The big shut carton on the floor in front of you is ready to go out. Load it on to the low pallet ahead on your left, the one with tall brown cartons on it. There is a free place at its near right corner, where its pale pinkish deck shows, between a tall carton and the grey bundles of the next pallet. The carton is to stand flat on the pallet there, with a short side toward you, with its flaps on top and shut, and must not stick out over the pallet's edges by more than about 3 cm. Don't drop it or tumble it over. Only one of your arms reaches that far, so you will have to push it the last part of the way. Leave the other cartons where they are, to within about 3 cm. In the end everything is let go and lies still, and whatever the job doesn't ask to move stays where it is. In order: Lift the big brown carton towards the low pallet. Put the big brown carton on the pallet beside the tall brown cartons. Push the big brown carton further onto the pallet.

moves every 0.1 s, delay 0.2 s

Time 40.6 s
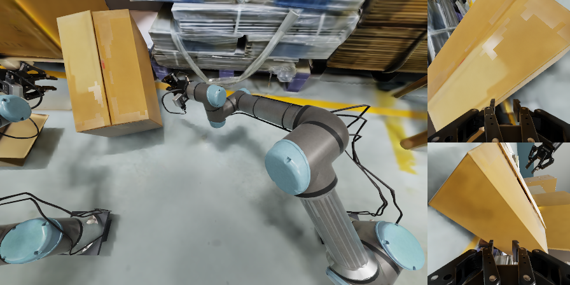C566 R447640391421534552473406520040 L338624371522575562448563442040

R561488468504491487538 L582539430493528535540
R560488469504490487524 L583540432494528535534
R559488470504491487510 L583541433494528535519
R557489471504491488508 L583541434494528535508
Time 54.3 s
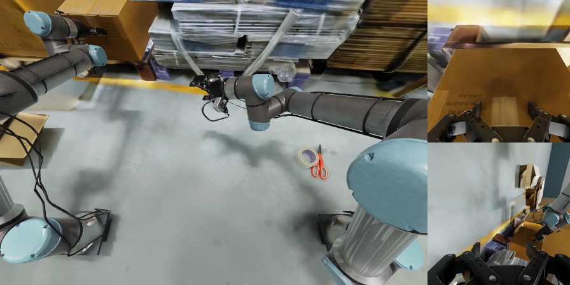C566 R481632373424550541447415505087 L347629473507558581400500509087

hold
hold
hold
hold
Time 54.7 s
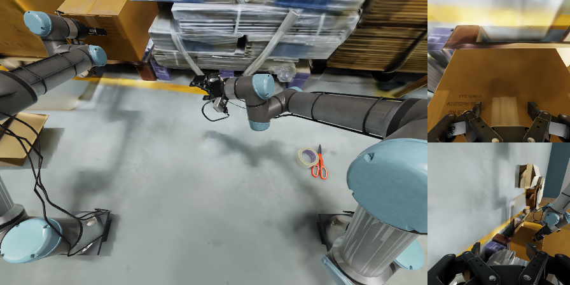C566 R481632373424550541447415505087 L347629473507558581400500509087

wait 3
L500500496
L500499491
L500496476
L500493463
L499490447
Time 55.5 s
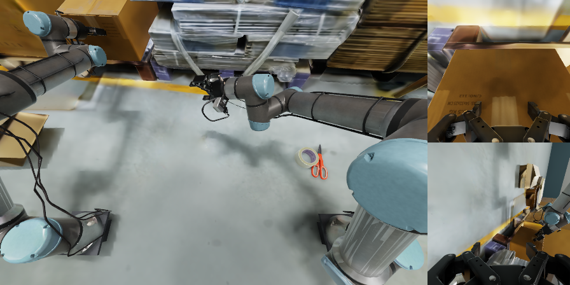C566 R481632373424550541447415505087 L347629471507558581400500509087

L499488436
L499489435
L499489438
L500492450
